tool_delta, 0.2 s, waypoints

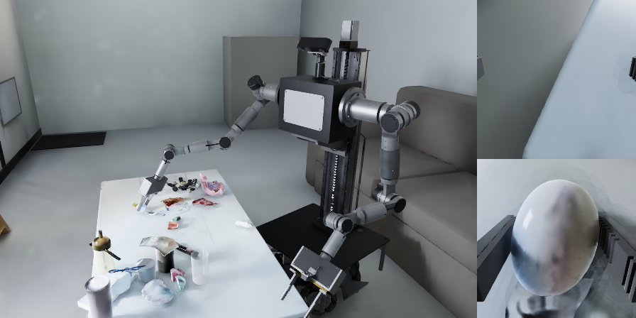R -478 837 1589, -48 87 -9, 30 25 92, 46. L 179 829 914, -58 69 -44, -63 -4 77, 92. Base. Camera 862, 0 34 94, 100 0 0

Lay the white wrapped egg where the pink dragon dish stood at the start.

R500500500500500501493 L500500500 B500500500
